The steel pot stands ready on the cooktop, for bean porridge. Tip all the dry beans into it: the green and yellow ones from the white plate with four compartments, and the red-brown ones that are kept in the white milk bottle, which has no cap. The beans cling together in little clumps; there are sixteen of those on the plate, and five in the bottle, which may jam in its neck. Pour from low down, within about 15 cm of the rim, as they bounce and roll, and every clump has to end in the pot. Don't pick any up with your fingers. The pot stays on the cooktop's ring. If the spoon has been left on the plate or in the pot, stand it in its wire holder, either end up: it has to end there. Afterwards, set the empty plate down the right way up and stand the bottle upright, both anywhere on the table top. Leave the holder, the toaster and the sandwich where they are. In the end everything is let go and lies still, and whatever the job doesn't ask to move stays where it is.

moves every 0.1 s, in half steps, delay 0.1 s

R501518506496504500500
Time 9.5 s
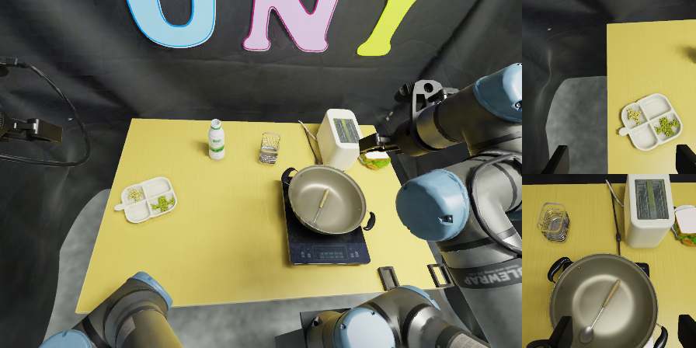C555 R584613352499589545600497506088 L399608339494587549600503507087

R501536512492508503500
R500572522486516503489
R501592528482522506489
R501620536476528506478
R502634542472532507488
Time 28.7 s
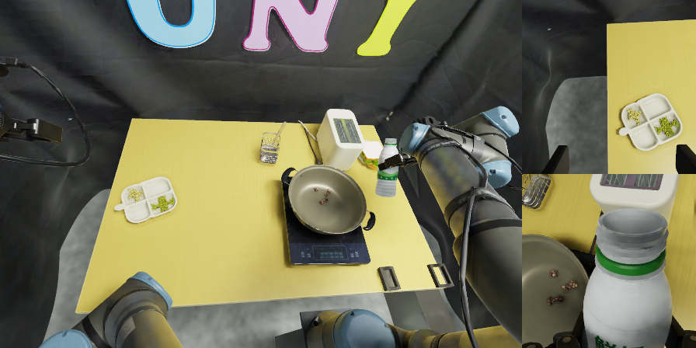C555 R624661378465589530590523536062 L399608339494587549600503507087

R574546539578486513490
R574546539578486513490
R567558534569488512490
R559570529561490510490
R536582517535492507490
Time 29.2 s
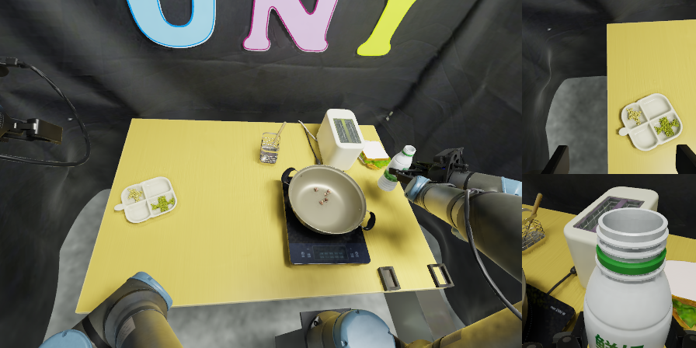C555 R640671387452553570584504554062 L399608339494587549600503507087

R519584506516496503490
R504566502
R502550500
R502532500
R502526500
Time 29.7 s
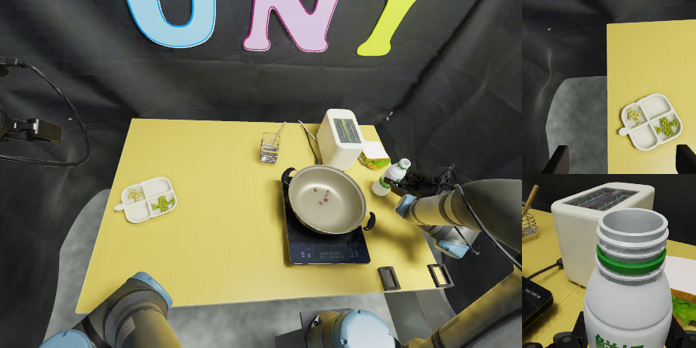C555 R643686388450544574583499556062 L399608339494587549600503507087

R502516500500500500526
R500510500500500500526
R500504500500500500526
R500504500500500500519
R502504500500500500506
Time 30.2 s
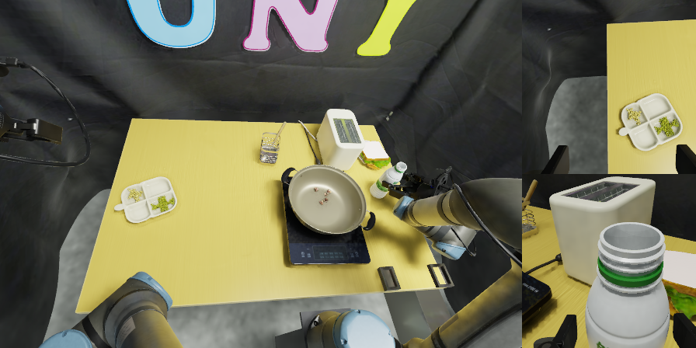C555 R643688388450544574583499556085 L399608339494587549600503507087

R502504500
hold
hold
hold
R509492487 L500520502498498496500
R516484476 L500538502495496492500
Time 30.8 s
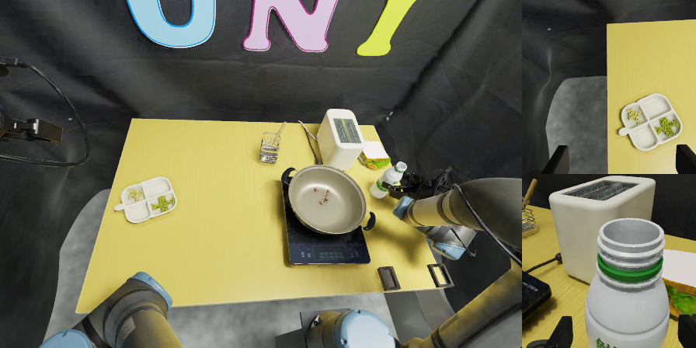C555 R643689388450544574583499556088 L399609339494587549600503507087

R532466453 L502574504491494485489
R539458442 L502594504488492481489
R544454434 L503626508486488473479
R543456438 L503640510483486471489
R533464449 L503652510481484468480
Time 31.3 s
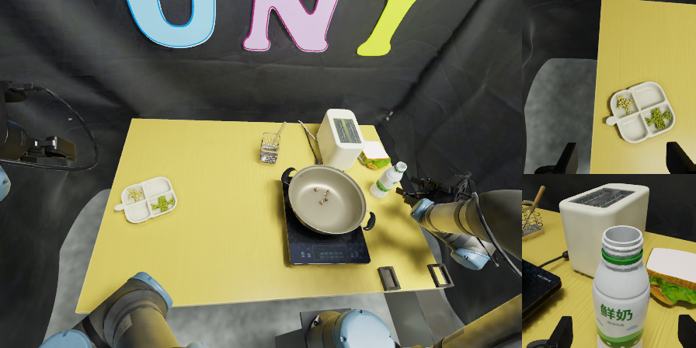C555 R651682377450544574583500556088 L399629340504591541599490514070

R525470464 L505652508481486468490
R512484483 L505654508481484468480
R505492493 L505654510481486468489
L503650510481484470480
L505648508481486470490
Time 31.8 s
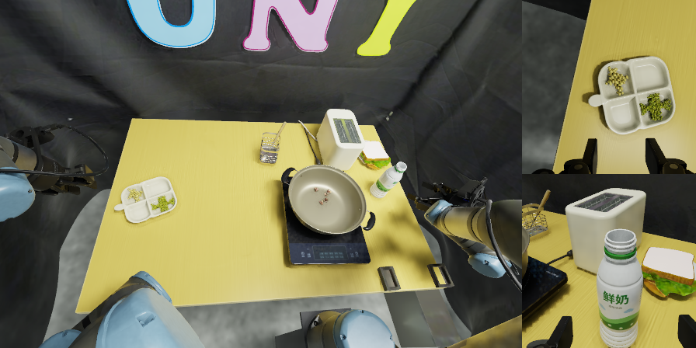C555 R655677371450544574583500556088 L400664342523593529591469529043

L503630506484486473484
L503612506486490475493
L503578506490492483490
L502560504493494487500
L500528502497496494500
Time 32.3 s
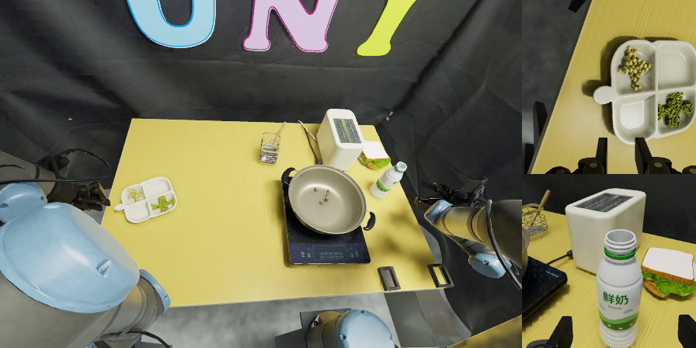C555 R655677371450544574583499556088 L401689344538590521581457540024

L500514500
hold
hold
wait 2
L508518503
L515538509
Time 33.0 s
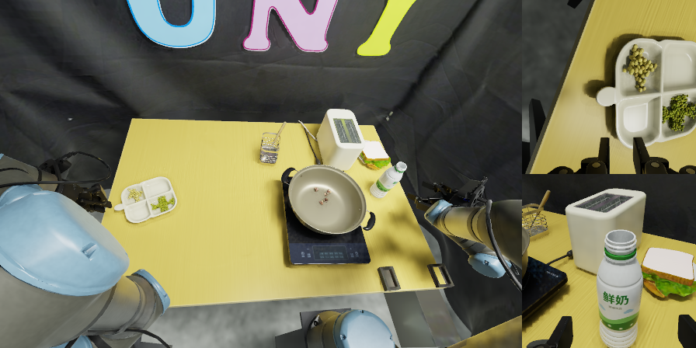C555 R655677371450544574583499556088 L401692344540589521579455542023

L525564514
L528576518
L527572514
L521558512
L517540509498500500493
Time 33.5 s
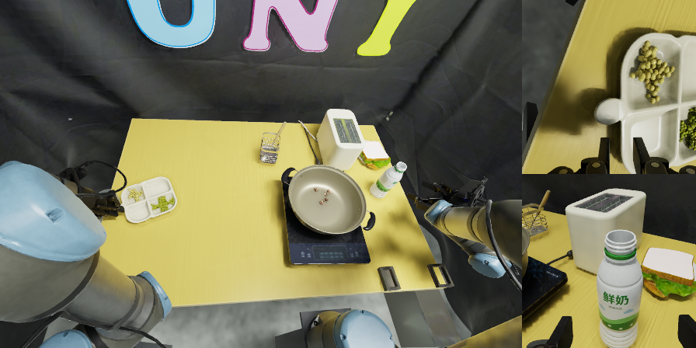C555 R655677371450544574583499556088 L406706347539589521579455542023

L515534509498500500493
L508518503498500500478
L504508500500502500484
L500498498500502500486
L500498500500500500494
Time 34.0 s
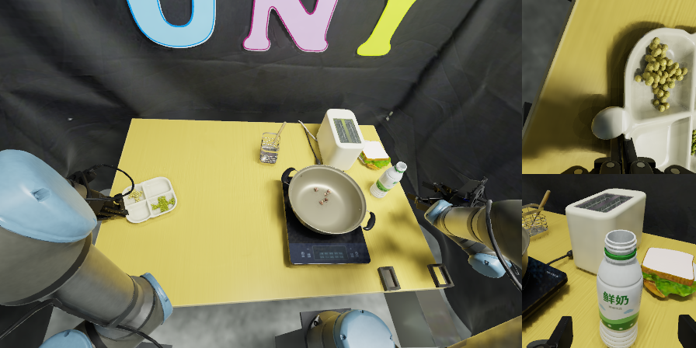C555 R655677371450544574583499556088 L408711348540590520579456542006

L500500500500500500494
L498500500500500500494
hold
L500480500
L502460502
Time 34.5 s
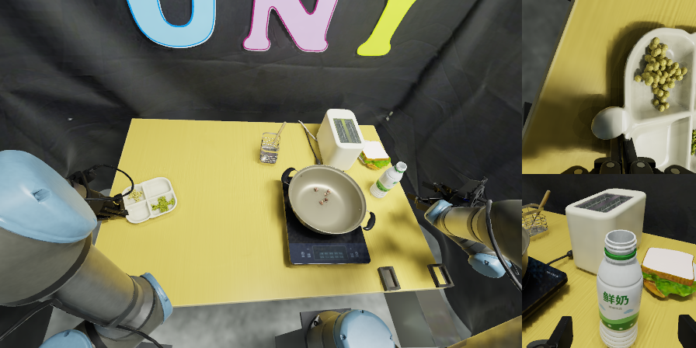C555 R655677371450544574583499556088 L408711348540590520579456542006

L512428505500504500494
L525414510502506502494
L562406520502516502494
L593412530502524502494
L622422539502534502494
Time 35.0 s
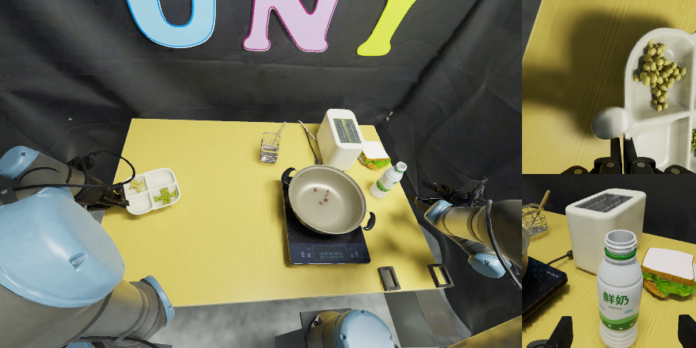C555 R655677371450544574583499556088 L415695350540590518582456536006

L630430542502536504494
L639436544502538504494
L641440543502538504494
L641446543502538504494
L643450545502538504494
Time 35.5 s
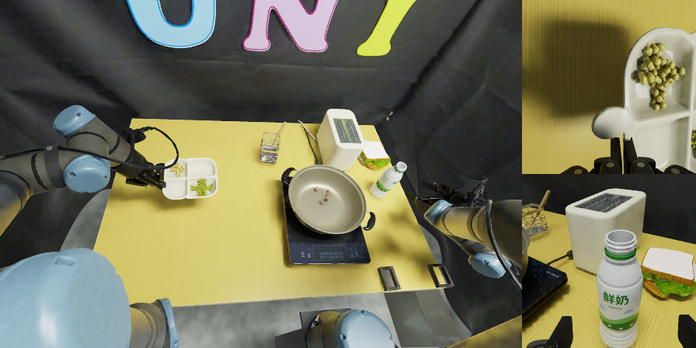C555 R655677371450544574583499556088 L449678361542591506590458507006

L643454545502538504494
L645458545502538504494
L647464545502538504494
L647466545502540504494
L649472545502540504494
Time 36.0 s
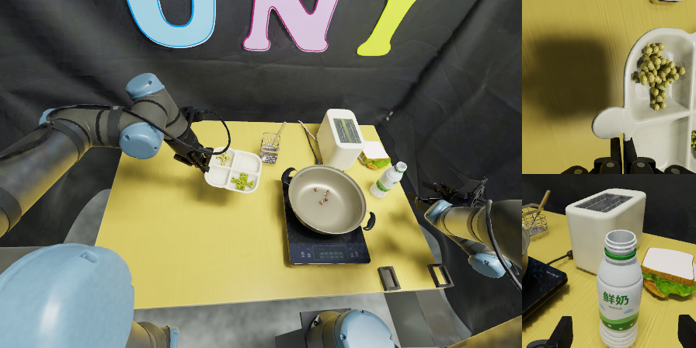C555 R655677371450544574583499556088 L479669370540592497590460482006

L649476545502540504494
L651486547502540504494
L649490547502540504494
L649496547502542504494
L649498547502540504494
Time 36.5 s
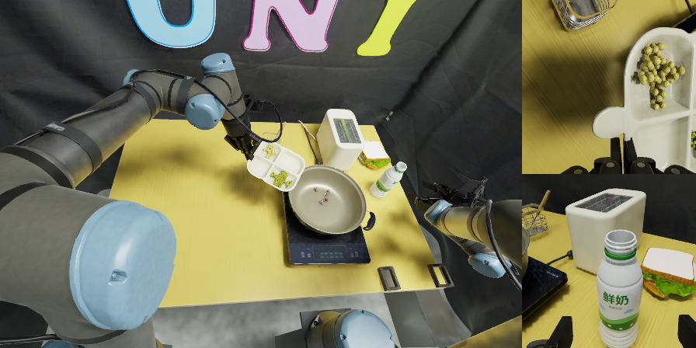C555 R655677371450544574583499556088 L514664381534593487580463453006

L645502545502540504494
L640508541502538504494
L618508535502532502494
L601508531502526502494
L570508524500520502494
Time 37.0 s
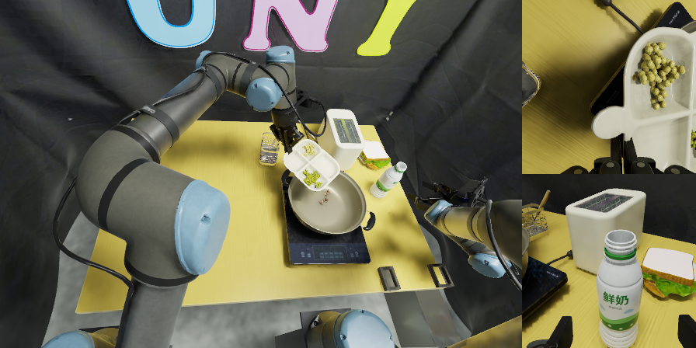C555 R655677371450544574583499556088 L545665391527594479564466431006

L556506517500516502494
L527504508500508500494
L512502503
hold
hold
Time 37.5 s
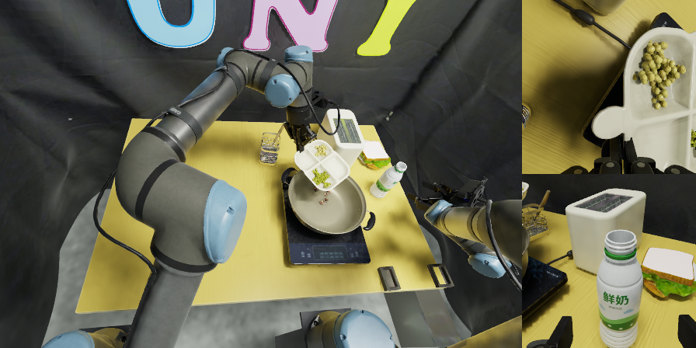C555 R655677371450544574583499556088 L554666393525594478558467426006

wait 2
L500492498516500505494
L500486496533500509494
L501476490549500514494
L503472490553500513494
L505470484556500515494
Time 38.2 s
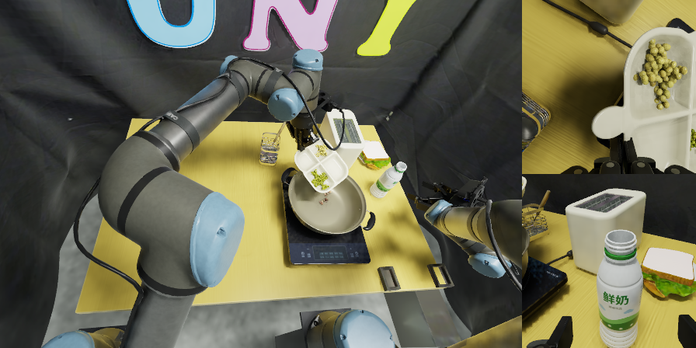C555 R655677371450544574583499556088 L554663393518598503560491420006

L504470480556500515494
L505470471556500515494
L507472467555500513494
L510472459556500515494
L512470455556500515494
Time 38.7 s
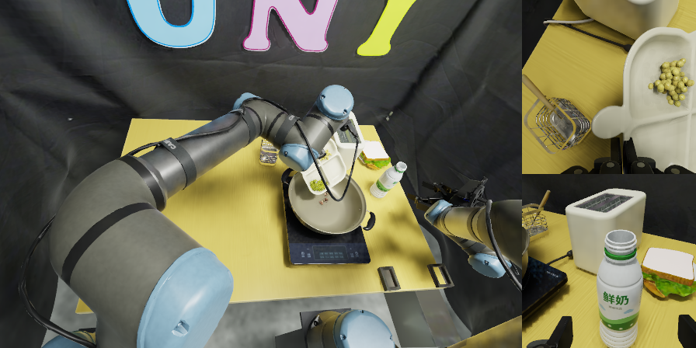C555 R655677371450544574583499556088 L555657388508591541559529424006

L513470447556500515494
L513472443555500513494
L514478434555500513494
L516480430556500515494
L517488426556500515494
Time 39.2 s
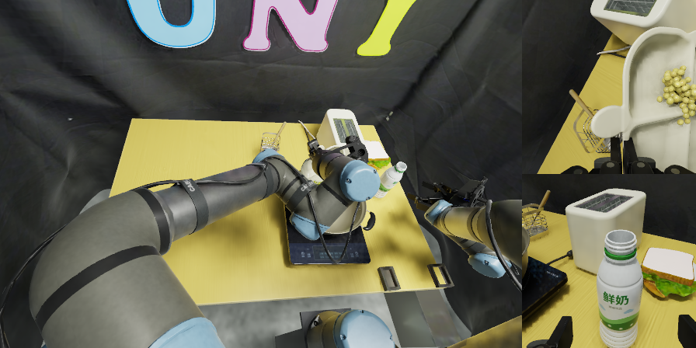C555 R655677371450544574583499556088 L558651375500564577553565446006

L517490426556500515494
L519498426554500515494
L519502424552500515494
L514506436541500512494
L512504451533500509494
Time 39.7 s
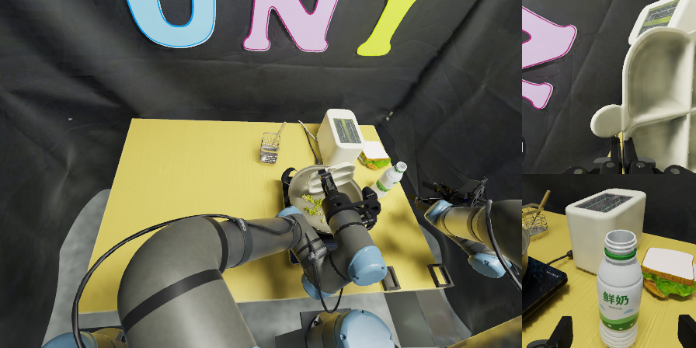C555 R655677371450544574583499556088 L563649359494525597544587480006

L506502475518500504494
L503502490508500501494
hold
hold
hold
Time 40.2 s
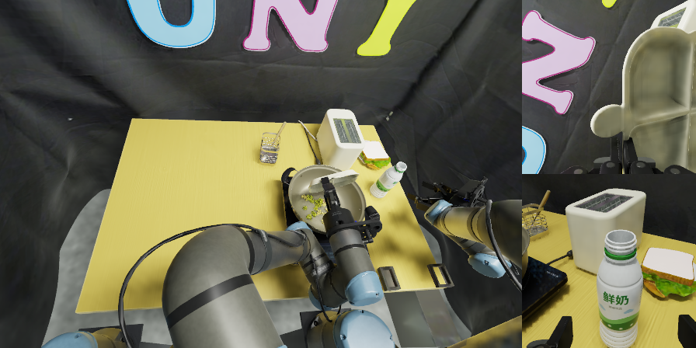C555 R655677371450544574583499556088 L564649354494514599542590490006

hold
L500494500494500499494
L500488500488500497494
L496472498473500494494
L492464497465500493494
L475444494455504492494
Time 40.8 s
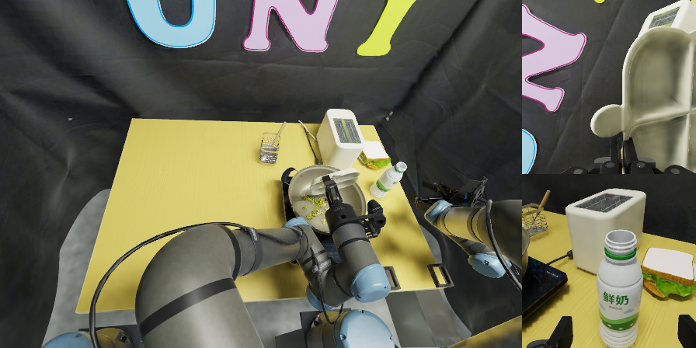C555 R655677371450544574583499556088 L564647354494525597544588480006

L465436493449506495494
L439428490442512497494
L422430485438514502494
L410470484436518502494
L410510482436518504494
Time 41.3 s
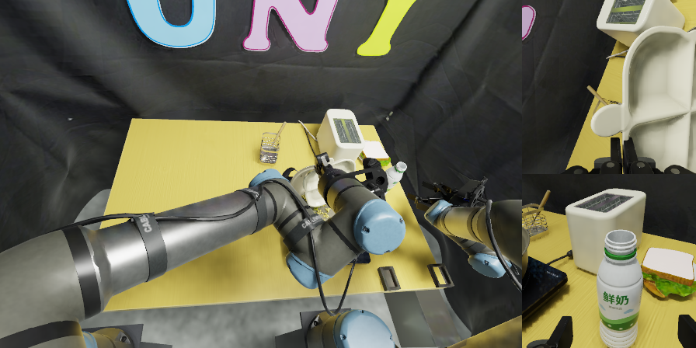C555 R655677371450544574583499556088 L550632351502568573541566437006

L406566482434520502494
L402590481432520504494
L404614481432520502494
L408618480434520504494
L412624482438518504494
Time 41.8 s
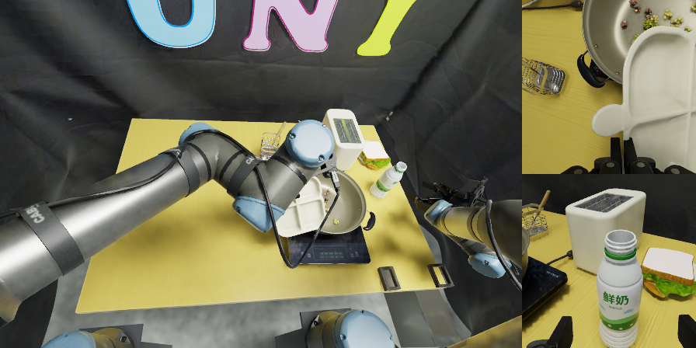C555 R655677371450544574583499556088 L530650348508594532528528408006

L412624482438518504494
L412626482438518504494
L412626482438518504494
L418624483442516503494
L422618485444516503494
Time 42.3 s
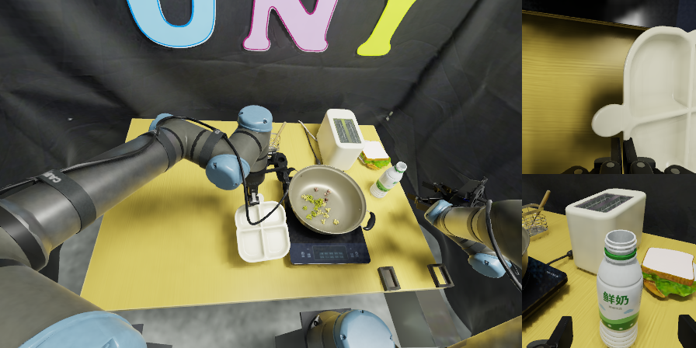C555 R655677371450544574583499556088 L510678344506598482514481403006

L441606489458512502494
L455596492468510501494
L480586496486504499494
L489584495492502501494
L500564498
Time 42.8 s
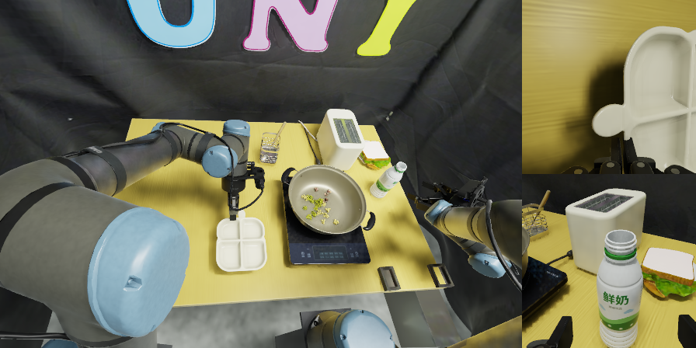C555 R655677371450544574583499556088 L499703342503590456507456411006

L500548498
L500530498
L500524496
L500514496500500500517
L500508496500500500518
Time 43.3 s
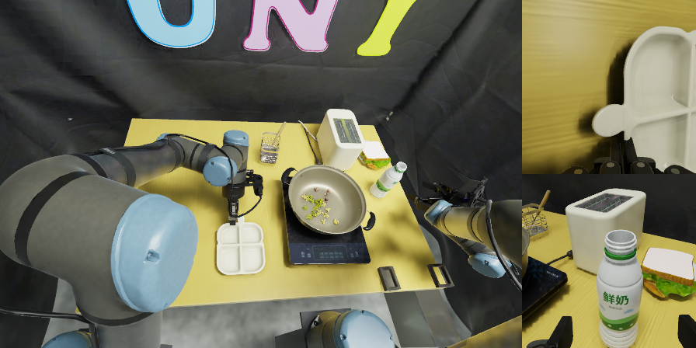C555 R655677371450544574583499556088 L499710342503590456508456411006

L500504498500500500517
L500502498500500500505
hold
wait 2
L499484508
L499468516
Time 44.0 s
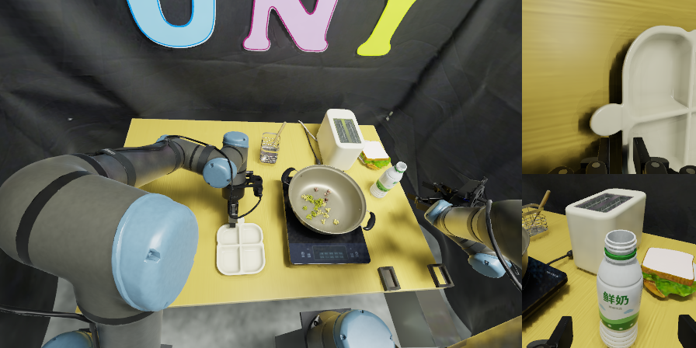C555 R655677371450544574583499556088 L499711342503590456508456411023

L497436532
L496418543
L496392547500500500521
L498378542500500500521
L498382526500500500540
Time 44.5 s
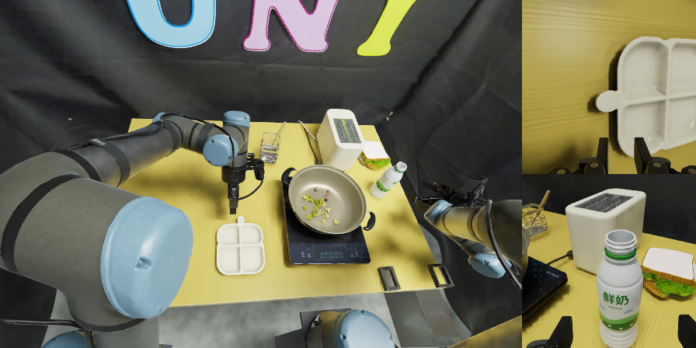C555 R655677371450544574583499556088 L499694349503589455508455411032

L497394514500502500534
L498424504500502500540
L498442504502500500530
L498472502502500500517
L498486502
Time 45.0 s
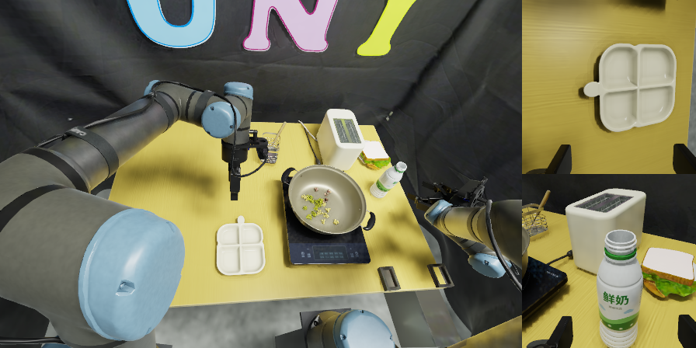C555 R655677371450544574583499556088 L498674351503589455507455411087

L498496502
hold
hold
hold
hold
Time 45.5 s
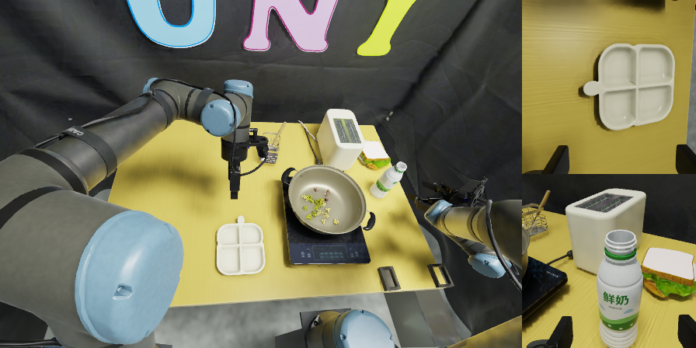C555 R655677371450544574583499556088 L498674352503589455507455411087

hold
hold
hold
hold
hold
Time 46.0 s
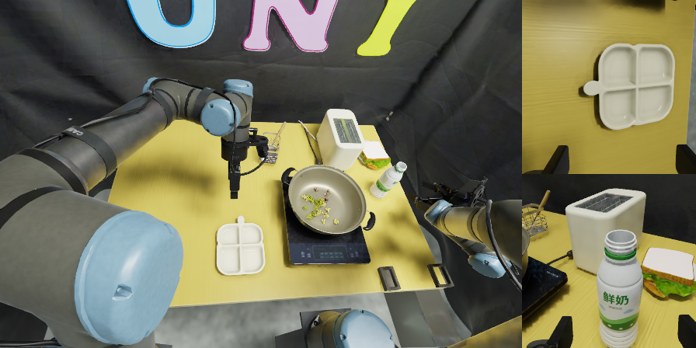C555 R655677371450544574583499556088 L498674352503590456507455411087

hold
hold
hold
hold
hold
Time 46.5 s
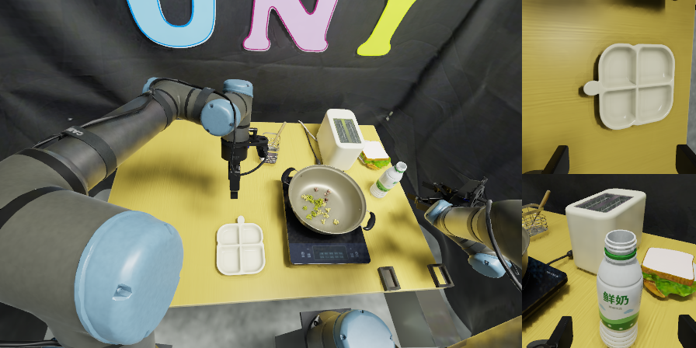C555 R655677371450544574583499556088 L498674352503590456507455411087

done
